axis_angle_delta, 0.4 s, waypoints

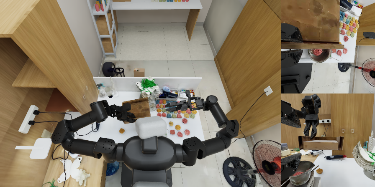R 362 -144 370, -7 98 -21, 1 -21 -98, 63. L 280 105 331, 4 -65 -76, -100 -9 3, 15. Camera -144 30 1395, 53 3 -85, 2 -100 -2

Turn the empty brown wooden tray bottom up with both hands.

right rotation: 0.38 0.30 0.88 0.1; gripper: 6.4
left position: -1.6 -7.9 3.5; rotation: -0.60 -0.59 -0.54 2.5; gripper: 0.0
